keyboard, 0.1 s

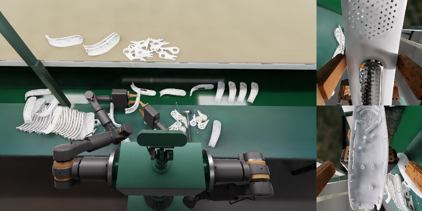R -105 1013 593, -66 8 75, -5 99 -16, 71. L -136 1022 658, 100 6 4, 6 -98 17, 49. Camera 1187, 0 86 51, 100 -1 0

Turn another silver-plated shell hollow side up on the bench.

R> r1 L> x5
